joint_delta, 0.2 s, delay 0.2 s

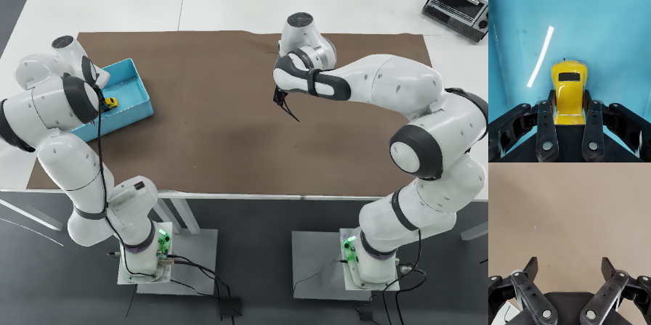R joints 7 1 26 -119 -2 121 -20, 460 -98 160, 0 0 -100, 82 -58 0, 87. L joints 35 12 -16 -126 3 139 83, 507 625 22, 0 -1 -100, -88 -47 0, 42. Camera -285 21 1152, 44 2 -90, 3 -100 -1

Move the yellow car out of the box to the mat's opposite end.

R500500500500500500500501 L502434497518480417505459
